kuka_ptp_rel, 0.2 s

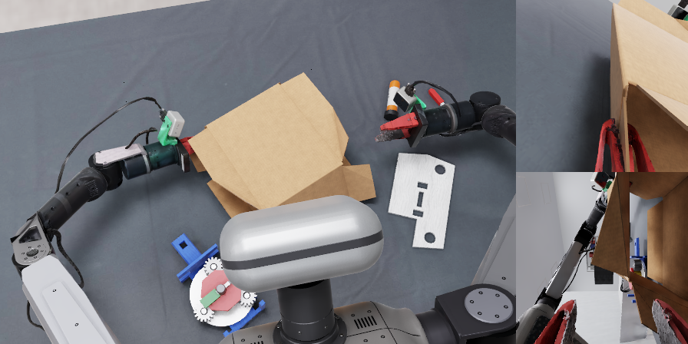R joints 10 133 -126 90 -84 -32, 435 -292 152, -2 100 0, -1 0 -100, 51. L joints -11 151 -115 99 -36 -92, 531 68 90, 22 -94 -24, -86 -31 41, 3. Camera -26 80 1287, 36 -8 -93, -22 -98 0

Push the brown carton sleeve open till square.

R: GRIP(50.2)
L: PTP_REL {A1 -1.76, A2 6.46, A3 -8.54, A4 4.05, A5 -6.72, A6 3.88}
L: GRIP(0.0)
